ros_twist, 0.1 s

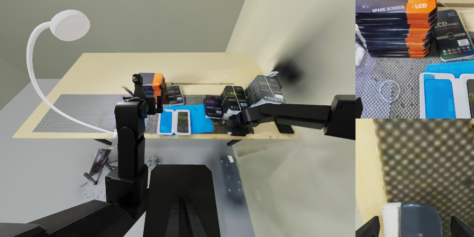R 448 -283 19, 7 2 -100, 100 -3 7, 63. L 499 163 207, 74 0 -67, 0 -100 1, 99. Base. Camera 219 26 561, 49 1 -87, 1 -100 -1

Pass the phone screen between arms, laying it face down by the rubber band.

right_twist: {linear: {x: -0.049, y: 0.015, z: 0.106}, angular: {x: -0.01, y: 0.11, z: -0.01}}
right_gripper: {position: 0.064}
left_twist: {linear: {x: 0.000, y: 0.000, z: 0.000}, angular: {x: 0.00, y: 0.00, z: 0.00}}
left_gripper: {position: 0.099}
cmd_vel: {linear: {x: 0.000, y: 0.000}, angular: {z: 0.00}}
